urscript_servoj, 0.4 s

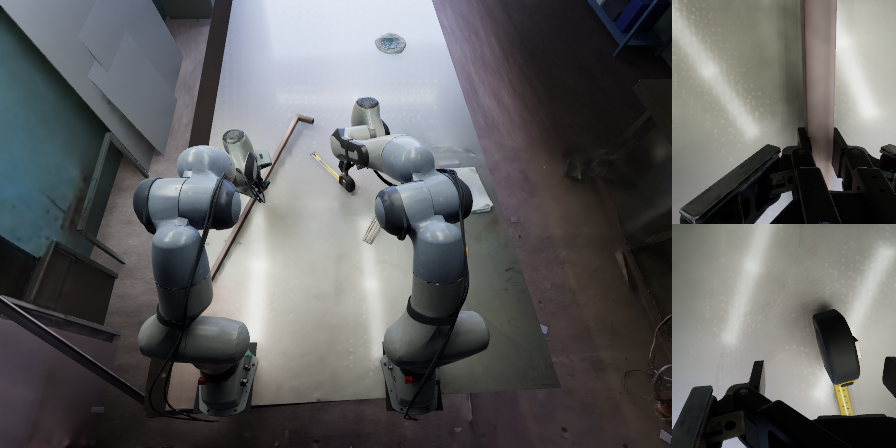R joints 10 36 3 -91 0 128 -13, 685 -135 110, 1 3 -100, -43 90 2, 88. L joints -4 32 2 -112 -6 150 26, 643 257 39, 10 -4 -99, 40 92 1, 20. Camera -190 -29 1216, 50 -2 -87, -1 -100 2
servoj([0.1726, 0.6300, 0.0496, -1.5800, -0.0016, 2.2364, -0.2253]) # right
rq_move(0) # right
servoj([-0.0770, 0.5501, 0.0276, -1.9600, -0.1067, 2.6251, 0.4537]) # left
rq_move(198) # left

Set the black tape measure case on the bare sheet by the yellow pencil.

servoj([0.1974, 0.6636, 0.0651, -1.5148, -0.0454, 2.1858, -0.3065]) # right
servoj([-0.0806, 0.6124, 0.0311, -1.9197, -0.1244, 2.6560, 0.4150]) # left
rq_move(255) # left
